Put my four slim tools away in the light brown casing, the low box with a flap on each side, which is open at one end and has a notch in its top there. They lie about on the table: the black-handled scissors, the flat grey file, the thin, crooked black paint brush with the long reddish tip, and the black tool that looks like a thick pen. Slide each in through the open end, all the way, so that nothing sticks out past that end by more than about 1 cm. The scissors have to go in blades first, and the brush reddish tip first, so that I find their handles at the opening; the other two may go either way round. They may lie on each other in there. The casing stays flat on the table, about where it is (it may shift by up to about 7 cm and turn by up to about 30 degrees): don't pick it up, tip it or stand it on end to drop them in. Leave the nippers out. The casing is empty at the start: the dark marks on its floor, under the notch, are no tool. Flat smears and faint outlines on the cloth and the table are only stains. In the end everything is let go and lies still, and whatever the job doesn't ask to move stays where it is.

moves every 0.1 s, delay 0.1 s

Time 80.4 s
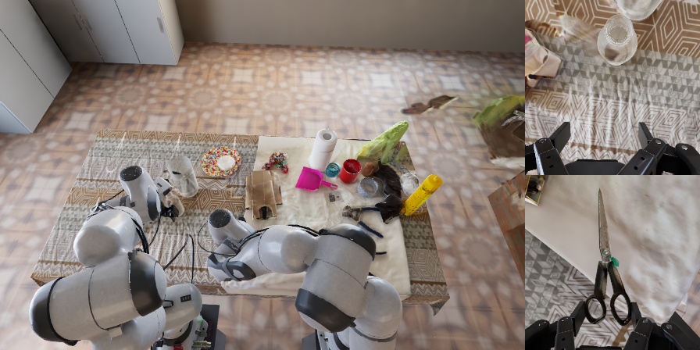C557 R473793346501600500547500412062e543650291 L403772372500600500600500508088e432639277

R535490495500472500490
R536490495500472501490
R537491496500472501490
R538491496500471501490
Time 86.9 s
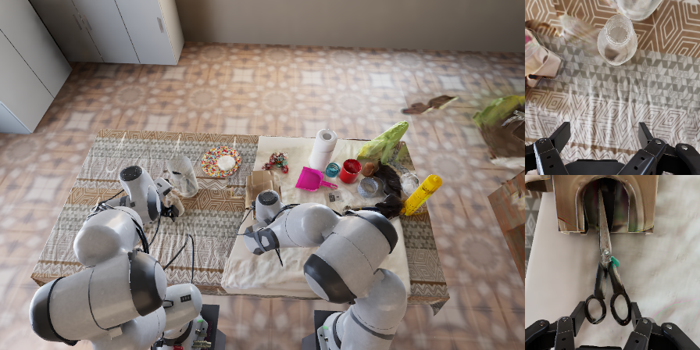C557 R509802366501600497600499506062e550649301 L403772372500600500600500508088e432639277

R498501508
R498500509
R498500510
R498500508
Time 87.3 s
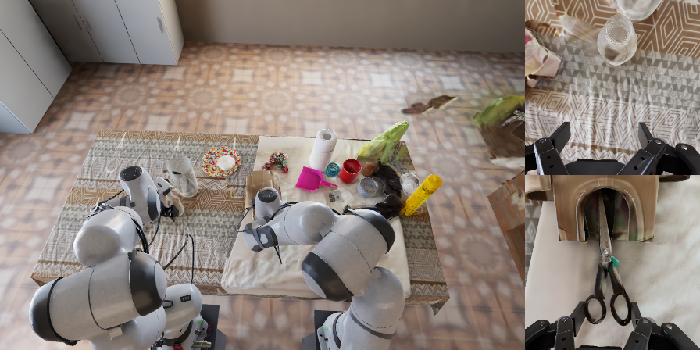C557 R509802369501600497600499506062e549650302 L403772372500600500600500508088e432639277

R499501505
R499501502
hold
hold
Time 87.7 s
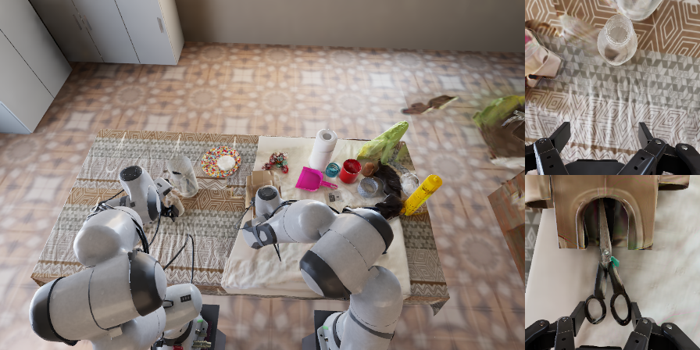C557 R509802370501600497600499506062e549651303 L403772372500600500600500508088e432639277

R498499499
hold
hold
hold
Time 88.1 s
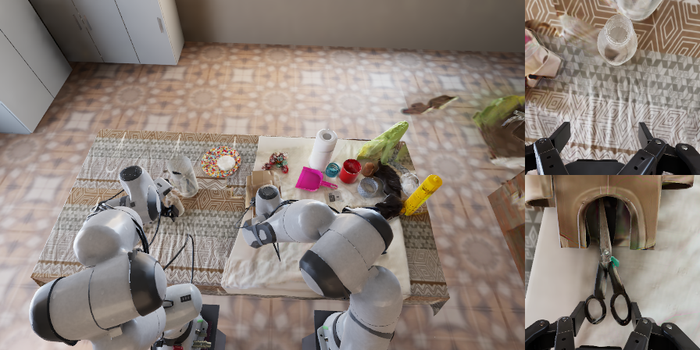C557 R508802370500600496600500507062e549651303 L403772372500600500600500508088e432639277

hold
hold
hold
R500501513
R501501526
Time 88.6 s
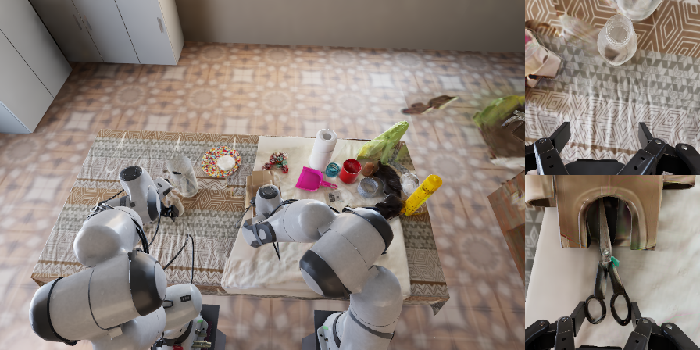C557 R508802371500600496600500507062e549651304 L403772372500600500600500508088e432639277

R501503538500499499490
R501505545
R499507542501499499490
R498509536502499499490
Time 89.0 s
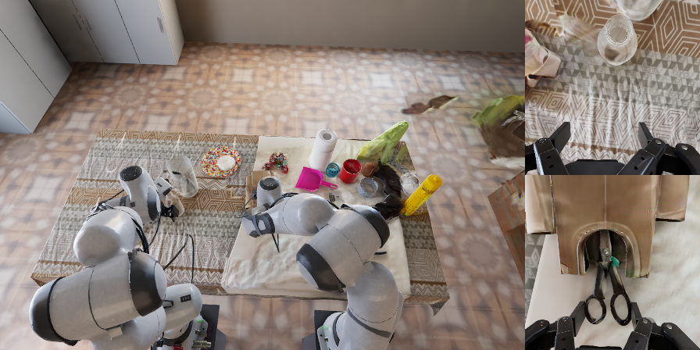C557 R509801382500600496600501508062e547653308 L403772372500600500600500508088e432639277

R497508522
R497507511
R497505504501500500522
R498503502500500500522
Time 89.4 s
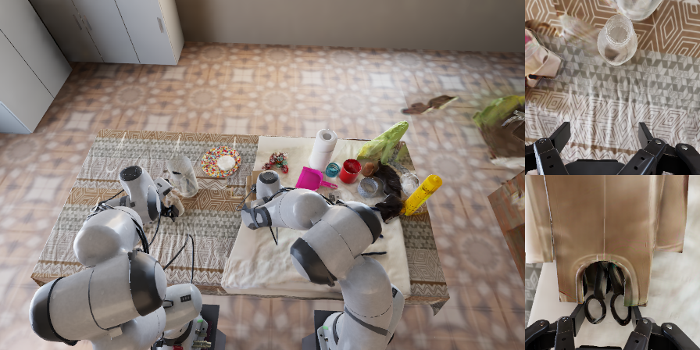C557 R509803387500600497600500508062e545656311 L403772372500600500600500508088e432639277

R500502502501500500522
R500502502501500500515
R500502502501500500507
R500502502
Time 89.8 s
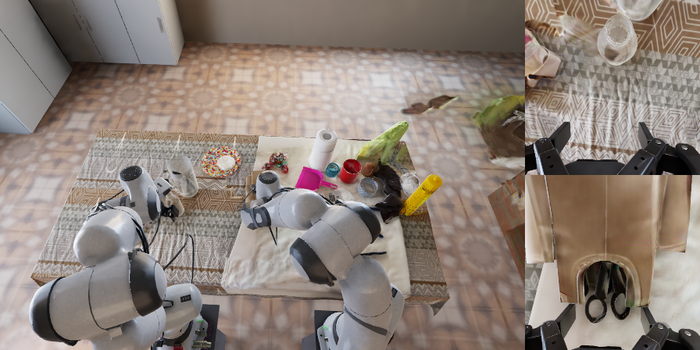C557 R508803387500600497600500508084e545656311 L403772372500600500600500508088e432639277

R500501502
R500501502
R500500502
R500500502
R500500502
hold
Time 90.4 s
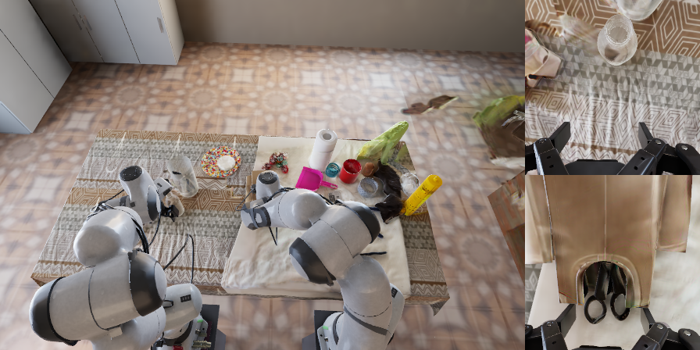C557 R508803387500600497600500508084e545657311 L403772372500600500600500508088e432639277

R500502489501501500500
R501504475501502500500
R502506463502503500500
R503506452502504500500
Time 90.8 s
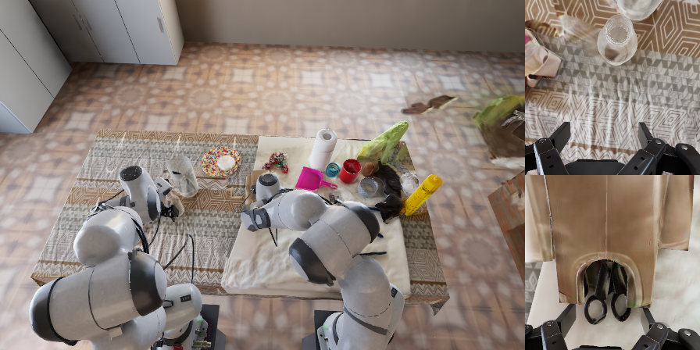C557 R508805385500600499600500509084e544656310 L403772372500600500600500508088e432639277

R502501459501504500500
R502495469500504500500
R502491481499503501500
R503490487499503501500
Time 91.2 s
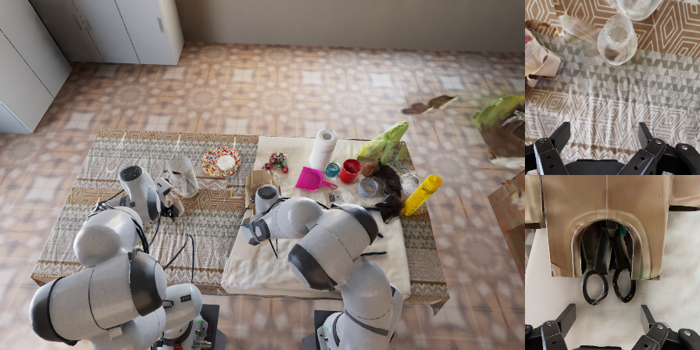C557 R508808378501600501600499507084e544655308 L403772372500600500600500508088e432639277

R503491489499503501460
R504492489499503500460
R503493490499502500460
R502495493499501500460
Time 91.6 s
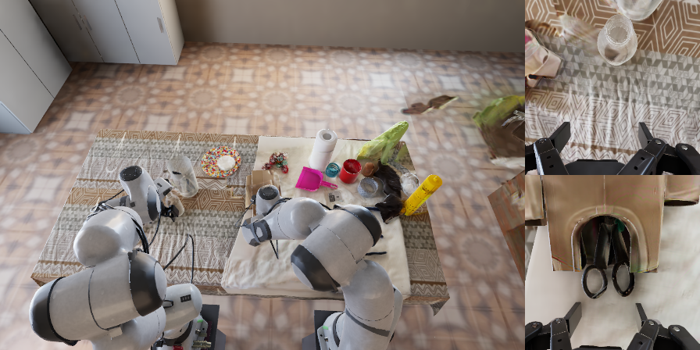C557 R509806376500600500600500505063e545654307 L403772372500600500600500508088e432639277

R501497495500500500462
R501499498500500499471
R501500499500500499480
R500501501500500499489
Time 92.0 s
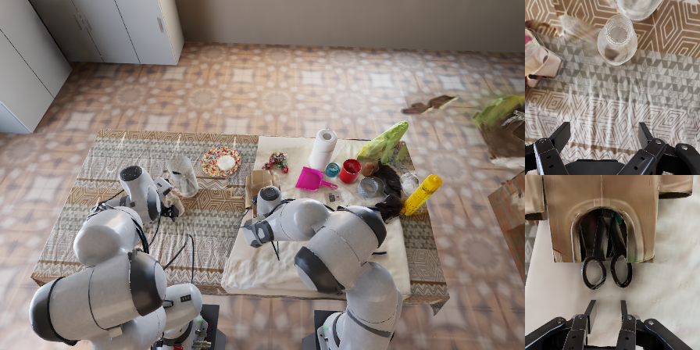C557 R509805374499600500600501505026e546653306 L403772372500600500600500508088e432639277

R501501502
R501501502
R501501502
R500501502
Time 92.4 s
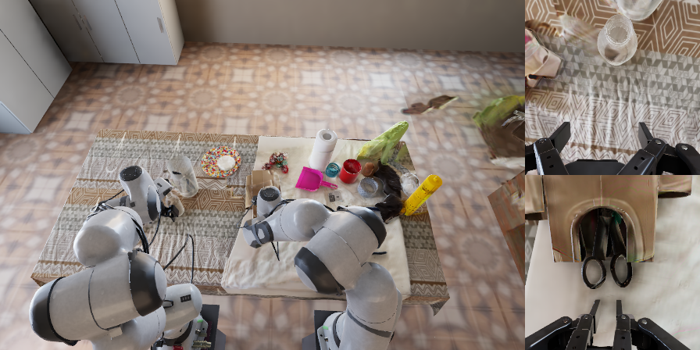C557 R509805375499600500600501505024e546653306 L403772372500600500600500508088e432639277

hold
hold
hold
hold
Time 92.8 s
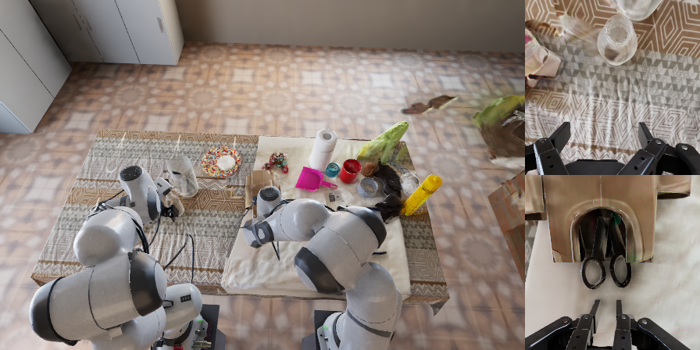C557 R509805374500600500600500505024e546653306 L403772372500600500600500508088e432639277

R499502506
R499503510
R499503515
R499504519
R499504521
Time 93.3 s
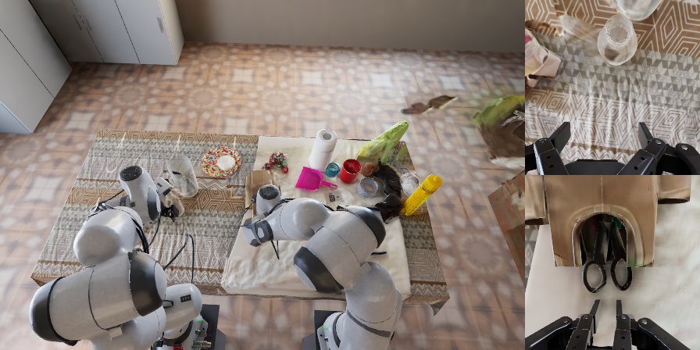C557 R509805377500600500600500504024e546654306 L403772372500600500600500508088e432639277

R500504522
R500504521
R500505519
R500505517
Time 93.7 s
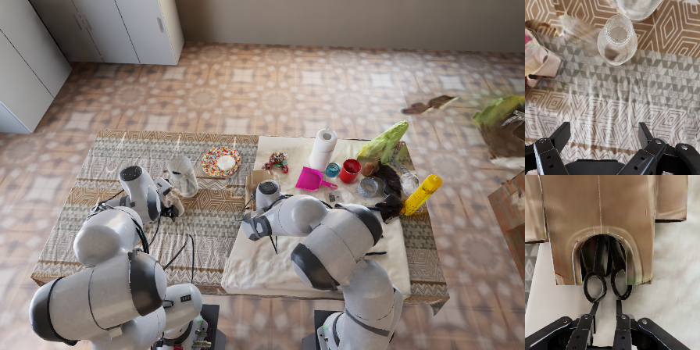C557 R508805382500600500600500503024e545655308 L403772372500600500600500508088e432639277

R500505513
R500504512
R499504512
R499504513
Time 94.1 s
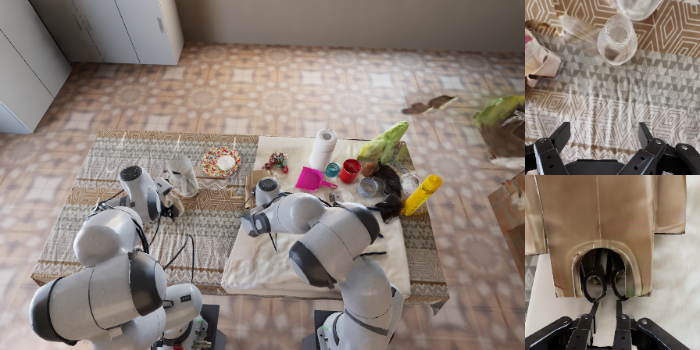C557 R508805384500600500600500503024e544656310 L403772372500600500600500508088e432639277

R499504513
R500504510
R500504508
R500504505
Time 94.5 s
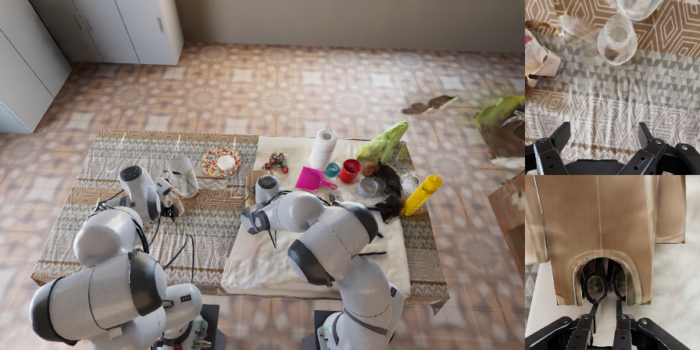C557 R508805387501600500600499503024e544657311 L403772372500600500600500508088e432639277

R500504504499497501500
R500503504499497501500
R500503504
R499503503
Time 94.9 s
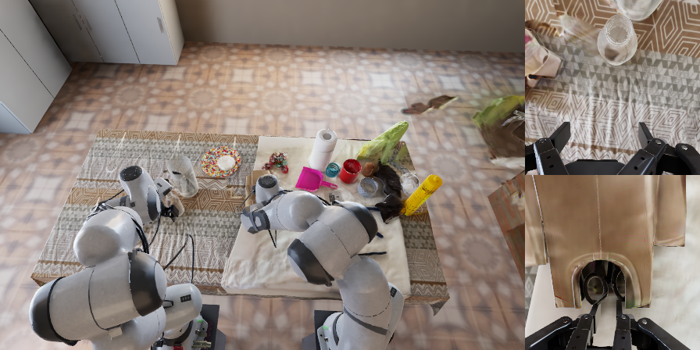C557 R509805387501600500600499504024e544657311 L403772372500600500600500508088e432639277

R498503501
R497502500
R497501499
R498500499
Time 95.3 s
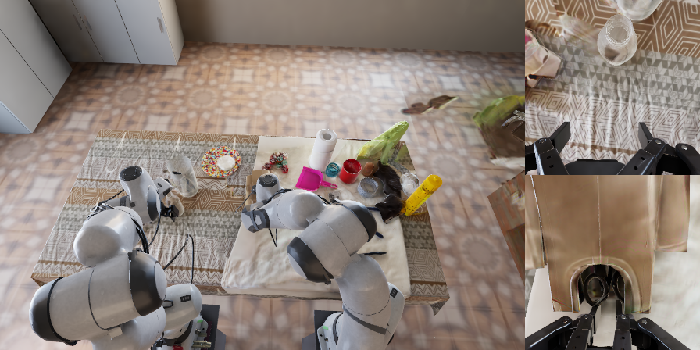C557 R509806388500600500600500506024e544658312 L403772372500600500600500508088e432639277

hold
hold
hold
hold
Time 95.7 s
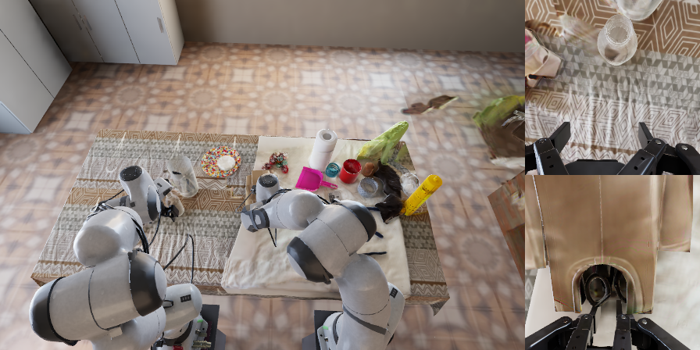C557 R508806388500600500600500505024e544658312 L403772372500600500600500508088e432639277

R500490493
R501481487
R501469478
R502459469
R505451458501501499540
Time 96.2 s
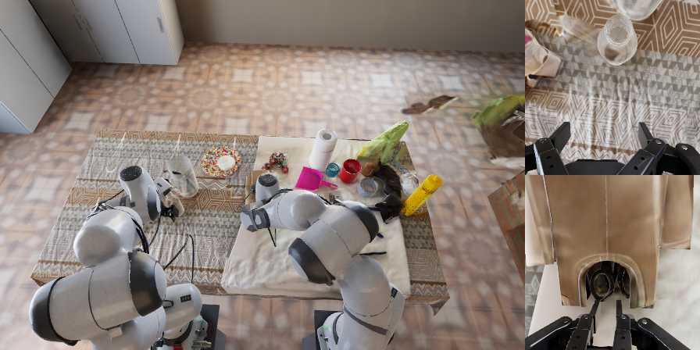C557 R507802386499600499600501506024e546655309 L403772372500600500600500508088e432639277

R506448450501501499540
R507453450501501499540
R508459452501502499540
R509472465500502499540
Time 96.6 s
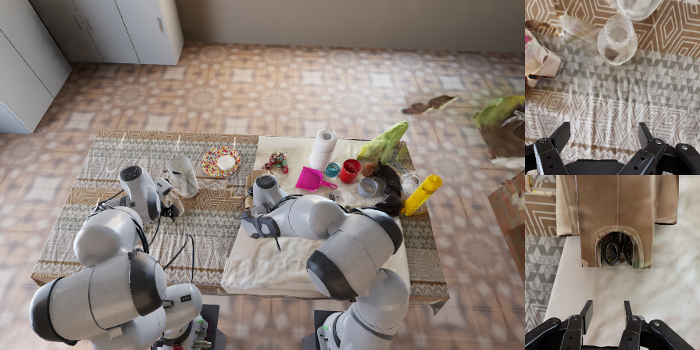C557 R506789375500600500600500507053e554648300 L403772372500600500600500508088e432639277

R510484477500502499536
R510492486501502499527
R509497492501502499518
R508499493501502499509
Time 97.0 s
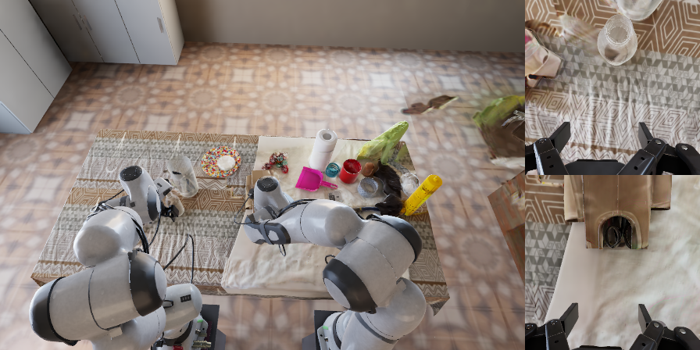C557 R507786371499600499600501506088e560645296 L403772372500600500600500508088e432639277

R506498494
R504497495
R502497496
R501497498
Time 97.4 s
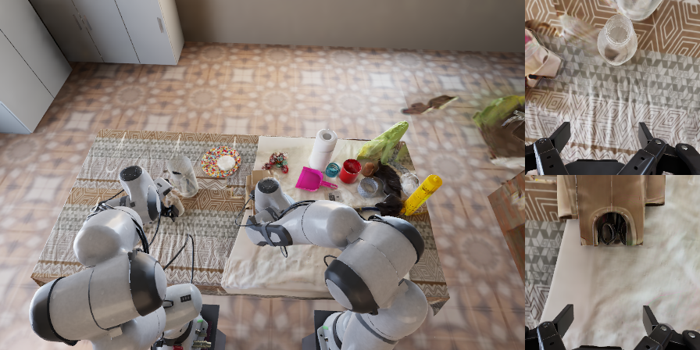C557 R508785369500600499600500505089e561644295 L403772372500600500600500508088e432639277

hold
hold
R499501502
R499502502
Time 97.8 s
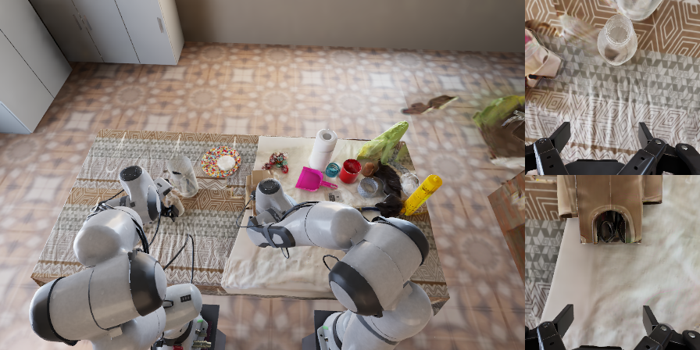C557 R508785369500600499600500505089e562644294 L403772372500600500600500508088e432639277

R499502502
R499502502
R499502502
R499502501
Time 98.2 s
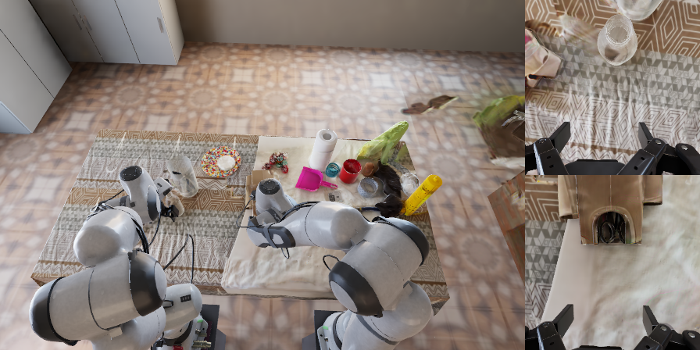C557 R508785369499600500600501505089e562644294 L403772372500600500600500508088e432639277

R499502501
R499502501
R499502501
R499502501
R499501501
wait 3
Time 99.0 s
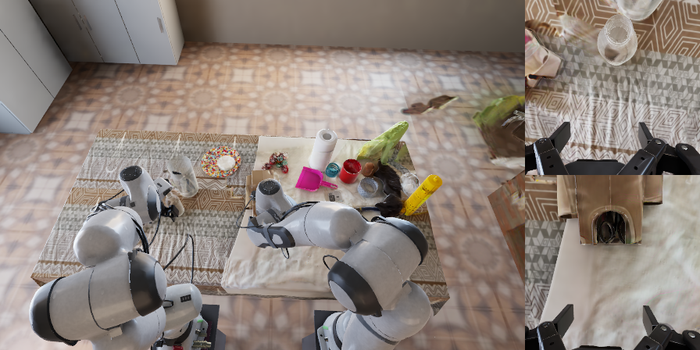C557 R508785369500600500600500505089e561644295 L403772372500600500600500508088e432639277

hold
hold
hold
hold
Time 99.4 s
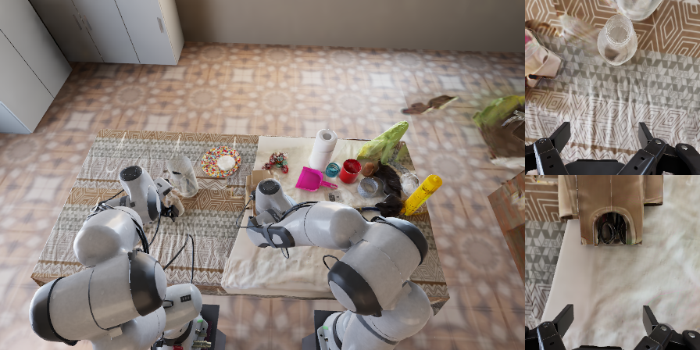C557 R508785369499600500600501505089e561644295 L403772372500600500600500508088e432639277

done
